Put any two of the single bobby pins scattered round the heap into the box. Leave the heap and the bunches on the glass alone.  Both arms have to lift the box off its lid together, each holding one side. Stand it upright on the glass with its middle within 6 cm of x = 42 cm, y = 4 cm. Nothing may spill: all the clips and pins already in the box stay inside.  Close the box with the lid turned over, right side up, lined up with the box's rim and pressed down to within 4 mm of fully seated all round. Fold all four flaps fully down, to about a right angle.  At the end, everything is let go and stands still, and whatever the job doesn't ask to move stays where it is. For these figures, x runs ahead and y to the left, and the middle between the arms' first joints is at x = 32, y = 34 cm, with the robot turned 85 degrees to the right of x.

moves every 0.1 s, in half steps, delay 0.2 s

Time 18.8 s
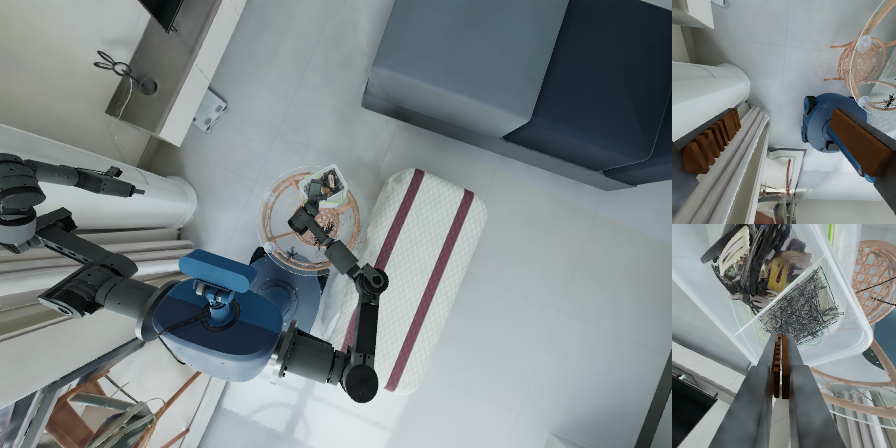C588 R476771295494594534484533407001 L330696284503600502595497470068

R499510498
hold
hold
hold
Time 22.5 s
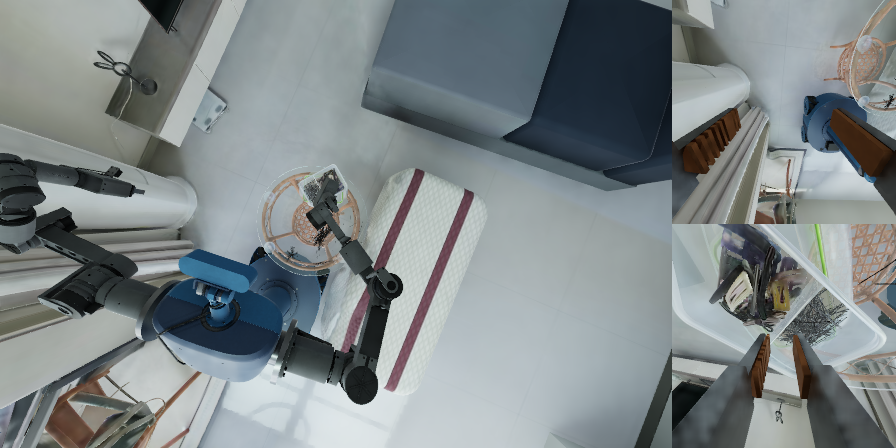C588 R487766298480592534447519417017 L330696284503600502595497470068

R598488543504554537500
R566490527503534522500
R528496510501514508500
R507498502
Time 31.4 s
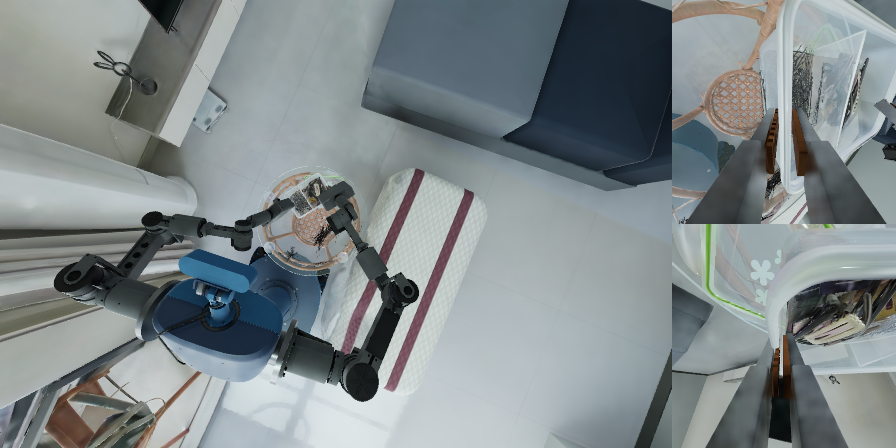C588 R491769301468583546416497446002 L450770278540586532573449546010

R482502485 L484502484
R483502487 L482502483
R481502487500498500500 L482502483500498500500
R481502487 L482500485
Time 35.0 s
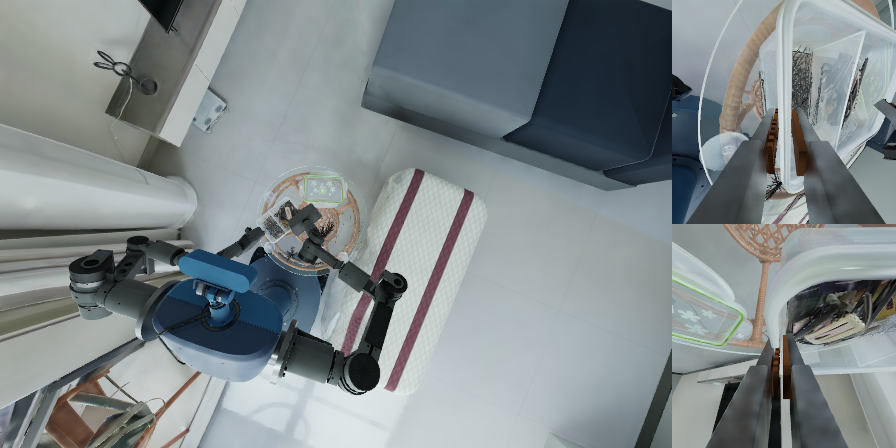C588 R456776276463582543422497437002 L418777248536586537567449553009

R500504500500500500524 L500504500500498500517
R500502500500500500524 L500500500500498500517
R500500500500498500508 L500500500500500500506
hold
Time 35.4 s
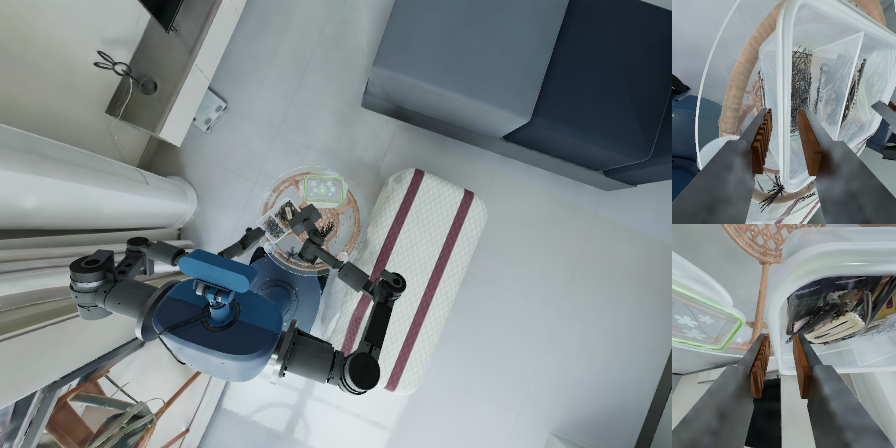C588 R456777276463583543422497437021 L418778248537585537567448554023

hold
hold
R500494500 L500494500497500505500
R500486500 L499486498496500508500
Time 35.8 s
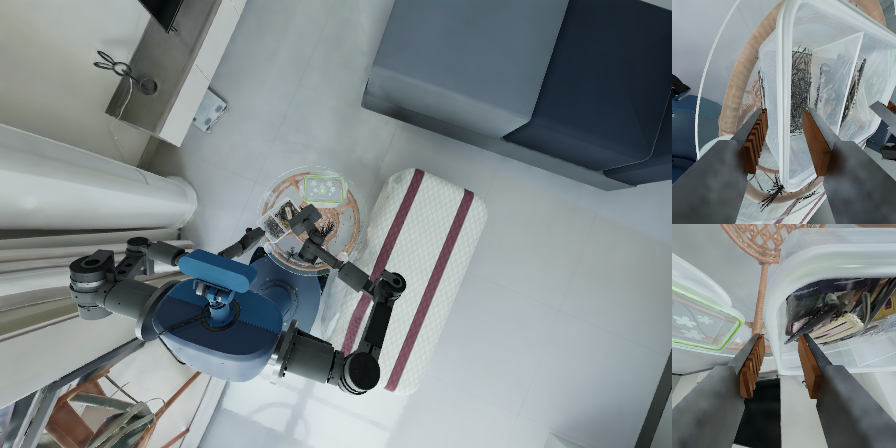C588 R456777276463583542422497437025 L418778248537585537566448554026

R500480500 L502478499494500508500
R500476500 L500476500492500509500
R500474500 L500474500492500509500
R500474500 L500476500492500509500
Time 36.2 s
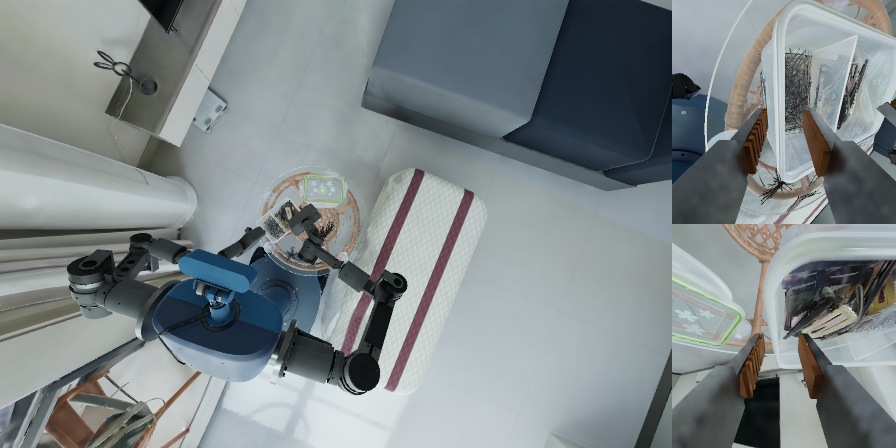C588 R456775275462583542423497437025 L418775248532589534569454556026

R501476502 L500474500492502509500
R501476502 L500474500492502509500
R500478500 L502478499492500509500
R500480500 L502482499494500508500
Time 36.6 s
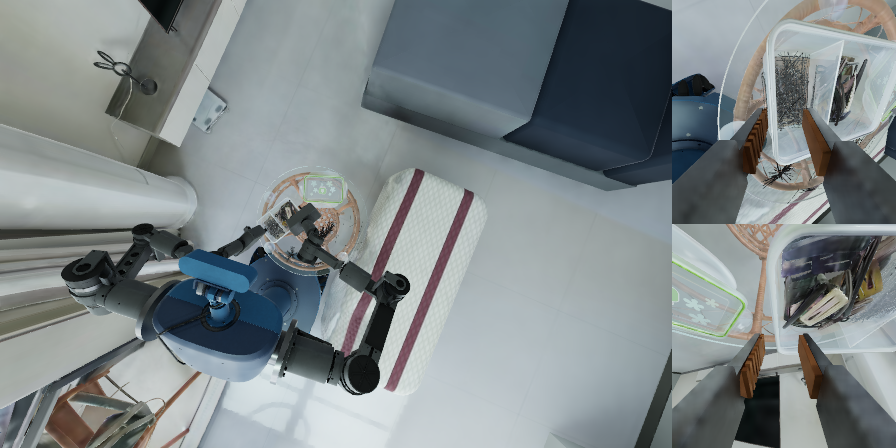C588 R456769276462583542423497437025 L418770248526593528572462558026

R500490500 L500490500
hold
hold
hold
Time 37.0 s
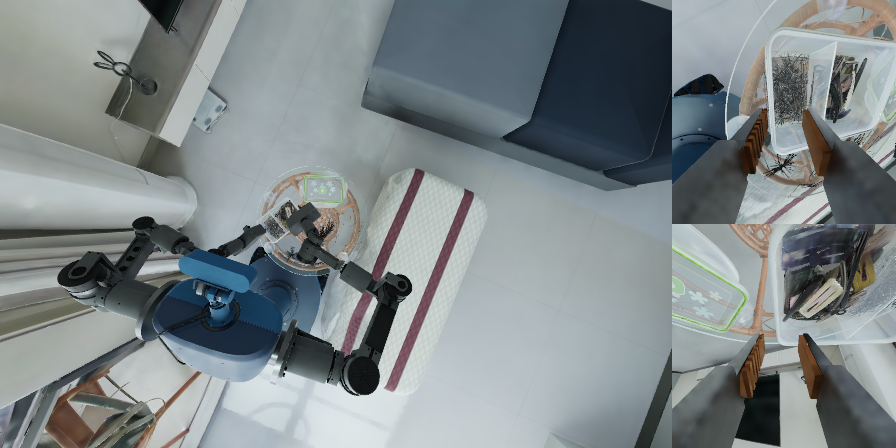C588 R455766276462582542423497437025 L418767248522594525574467559026

R513506506497506499500
R543520528492516496500
R580536552489530493500
R614544566487544492500
R636544569484550490500
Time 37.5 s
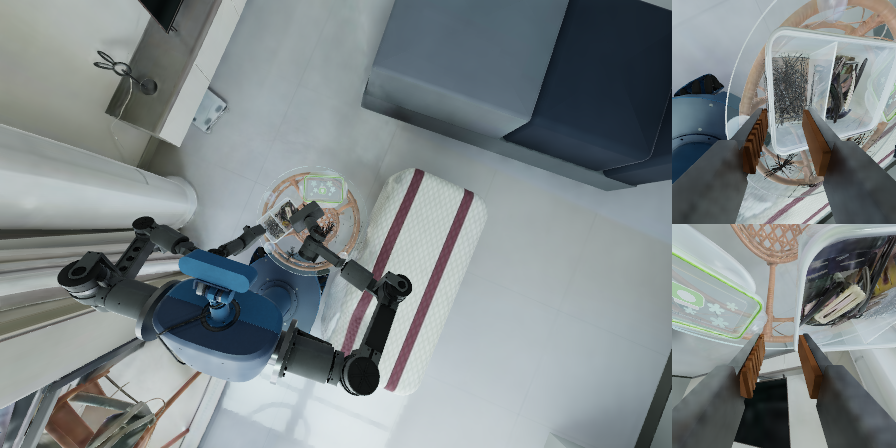C588 R463770280468585542417497444025 L418767248522594525574468559026

R648538565484554490500
R644528554487554494500
R629520540492548494500
R601512526494538496500
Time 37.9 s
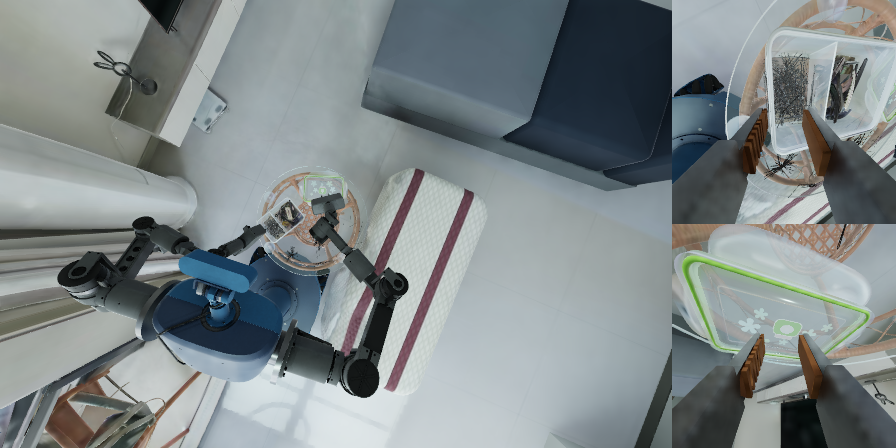C588 R492778293490591541402498480025 L418767248522594525574468559026

R561504514495522497500
R523500505497508499500
hold
hold
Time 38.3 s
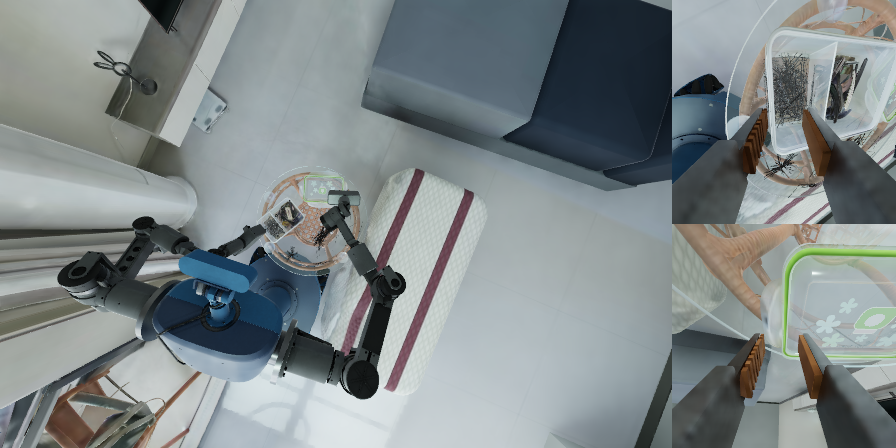C588 R511781298501593538400500503025 L418767248522594525574468559026

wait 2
R500506506 L507494508499504496500
R498512513 L511488515498508492500
R497516516500500500494 L513486519499510490500
R495520516500500500494 L513486519499510490500
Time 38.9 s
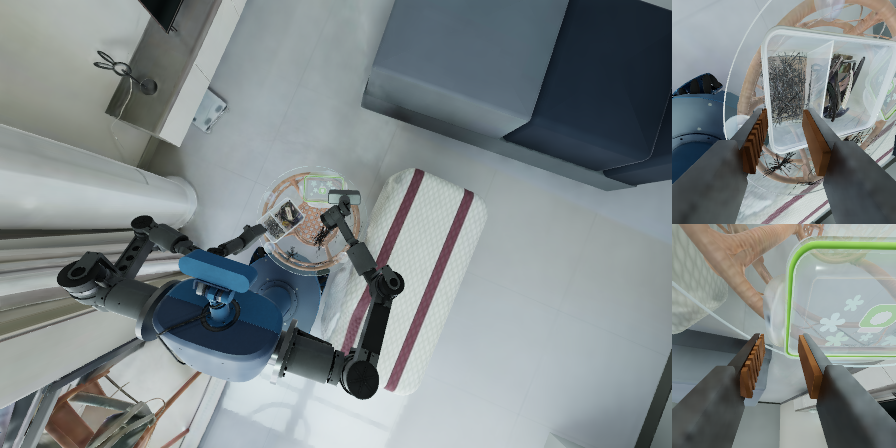C588 R511781299502593538400501504025 L419766249524594524575467558026

R496522512 L513486519499510490500
R494524508 L513486519499510490500
R497522505 L513486519499508490500
R496516501 L513486519499508490500
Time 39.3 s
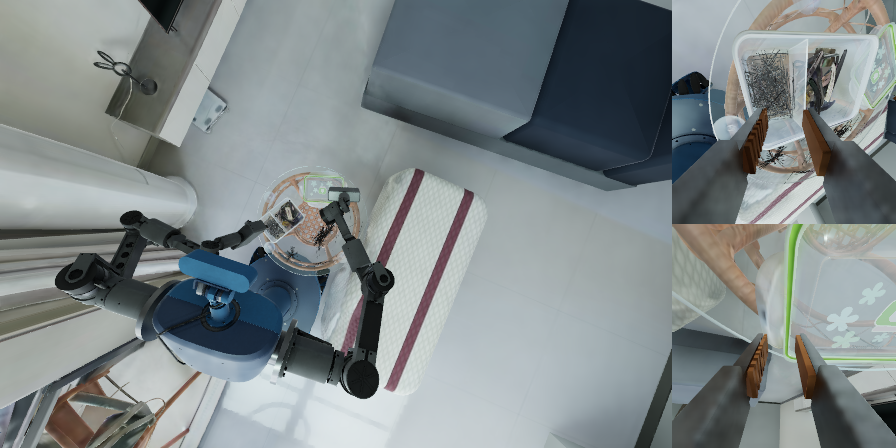C588 R511785302502592538400501504021 L422763252533592521576462552026

R498510501 L513486519499510490500
R500510500 L513486519499510490500
R500506500500500500479 L513486519498508488500
R500502500500500500479 L513486519498508488500
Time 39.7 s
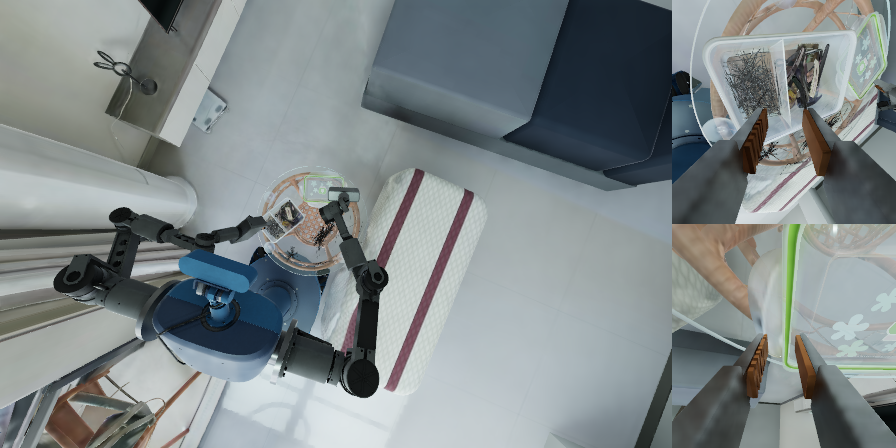C588 R511788303502593538400501504021 L425760256541590517577456547026

L513486519498508488500
L513486519499508485500
L513486519499508485504
L513486519499508485500
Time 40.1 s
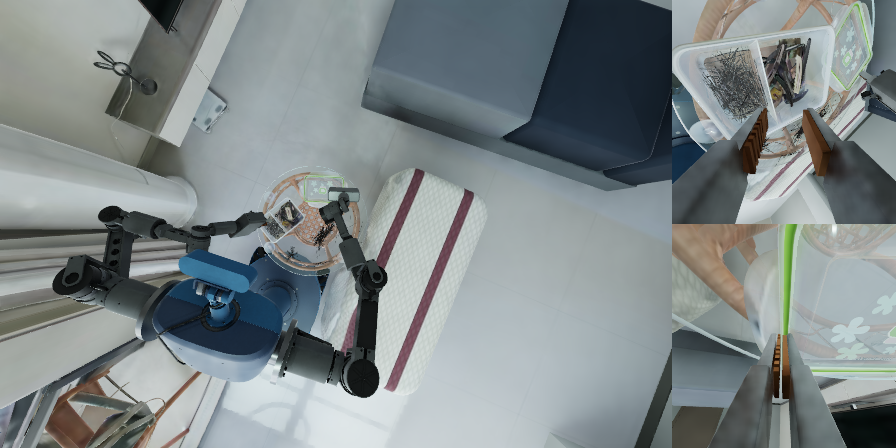C588 R511789303502593538400501504001 L428757260550586513575450543026

R500492500 L513486519501508485500
R498482501 L513486519501508485500
R497476499 L513486519501508483500
R502474499 L513486519503508482500
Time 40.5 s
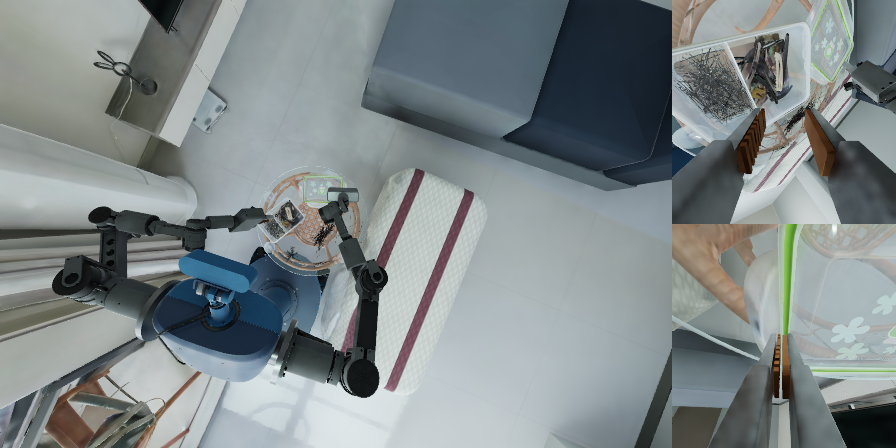C588 R510788302502593538400500503001 L431754263560579510572441537029

R500474500500498500499 L513486519503506482500
R496474501 L513486519503506482500
R496474501500494500499 L513486519503506482500
R494474500500492500499 L513486519503504482500
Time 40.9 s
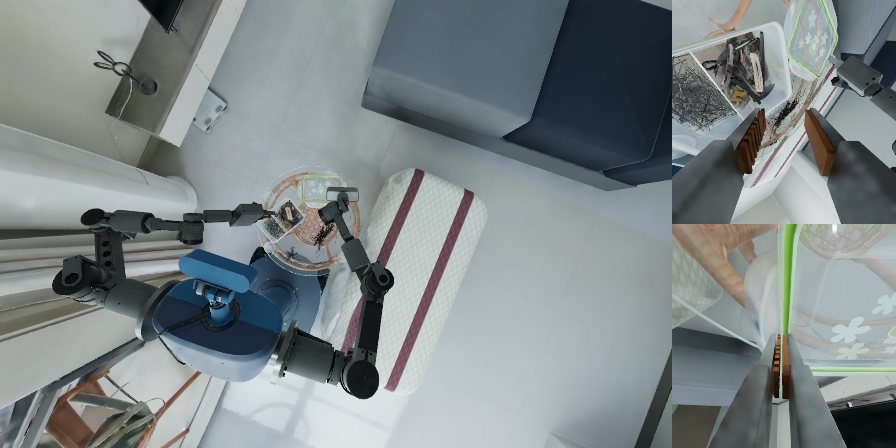C588 R509783302501593538400501502001 L434750267571570507565431532029

R494476500500492500499 L509488516503504482500
R492476501500492500499 L508490512503506482500
R490476501500492500499 L506492511503504482500
R490474501500492500499 L504494507503502482500
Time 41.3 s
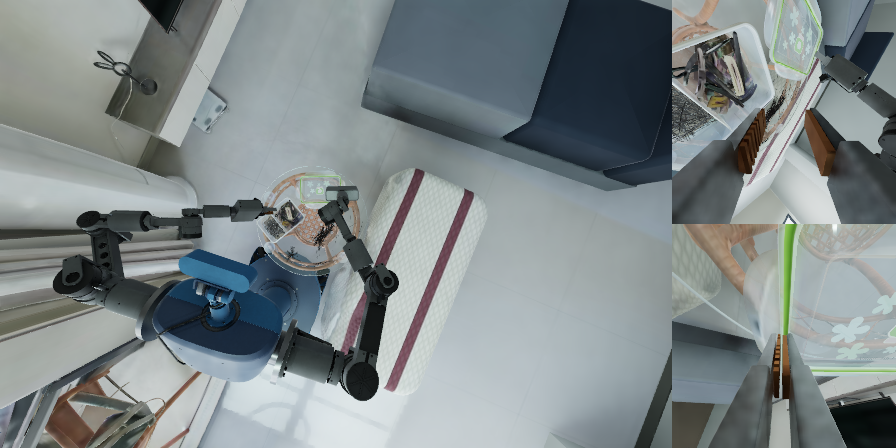C588 R507778302499593538400500497001 L436747270580560506557422527029

R492474501500492500499 L504496505505502484505
R492476501500492500499 L504496505505502484505
R492476501500492500499 L504496505505502482500
R489476499501492502499 L504496507505500482500
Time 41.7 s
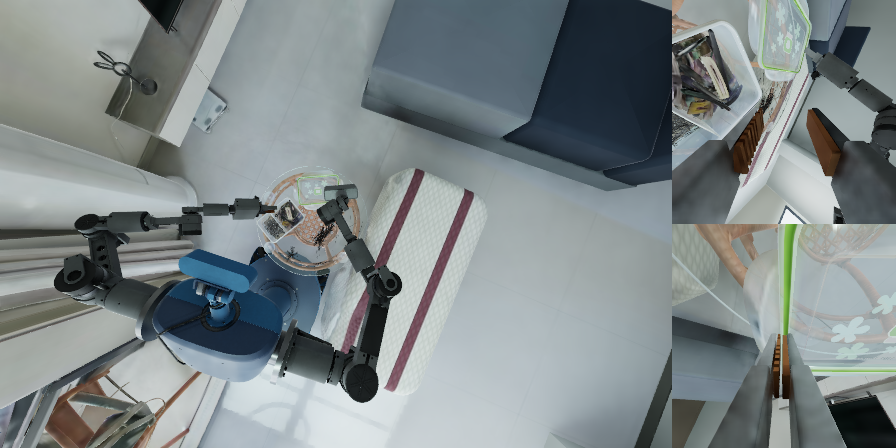C588 R505772302497593537400500490001 L437746272587549505546415524033

R489476499501492502499 L504496507505498484500
R490476501500492500499 L504496505505498484500
R490476501500492500499 L504494505507498483500
R489476499500492500499 L504496505507496483500
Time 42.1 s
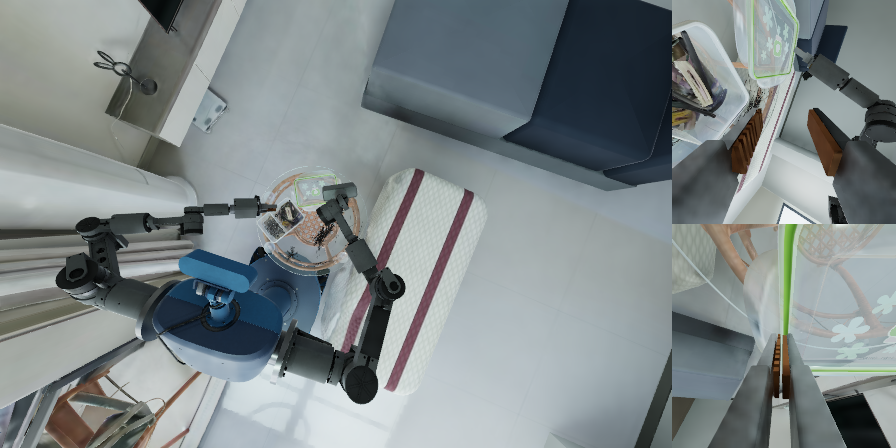C588 R503767302494593537401500484001 L438745273593537507535408520034

R489474499500490500499 L504496505508494485500
R490474501500490500499 L503496503508494485500
R490476501500492500499 L501498504506492487500
R489478499500494500499 L501498504506490487500
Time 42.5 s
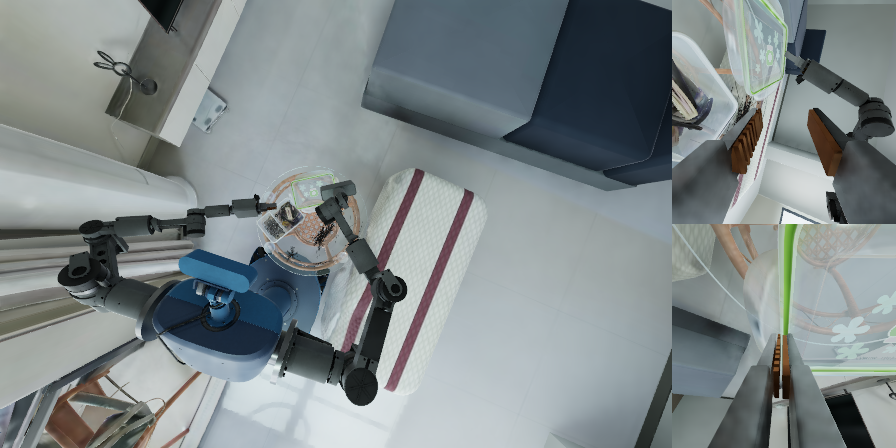C588 R500762302491593537403500477001 L439744275596525512523404515034

R494486500 L503498501503494491500
R494488500500496500499 L500500500502494493500
R491484499500494500499 L501498502506494494500
R494484500500494500499 L501498502504492492500
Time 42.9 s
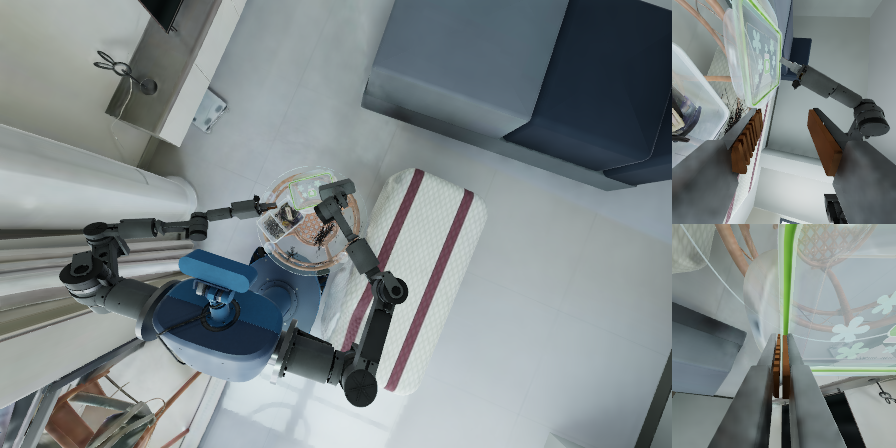C588 R499758302490593536404500473001 L439743276597517518515402511034

R494486500 L503498501504492492500
R494486500500496500499 L503498501504494494500
R494488500 L501498502504494494500
R496490499500496500499 L501498502503494495500
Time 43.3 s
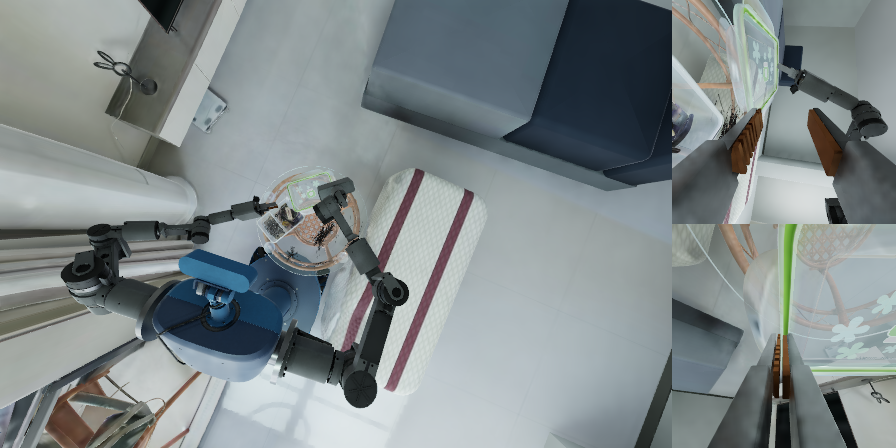C588 R497755302488593536405500469001 L439743276596511524509401508034

R498494501
R498494501 L500500500501496497500
R496492499500498500499 L500500500503496497500
R496492499 L502500499503496497500
